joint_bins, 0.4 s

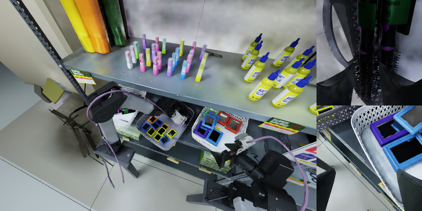R joints -3 13 21 -39 -44 -21, 160 -208 131, 65 67 -37, 71 -70 -4, 86. L joints -37 97 47 8 -3 80, 371 84 61, 63 -40 -67, -62 26 -74, 33. Camera -120 1 700, 58 22 -79, 35 -94 0

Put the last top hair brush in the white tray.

129 128 127 129 128 129 255 127 149 129 157 126 131 92
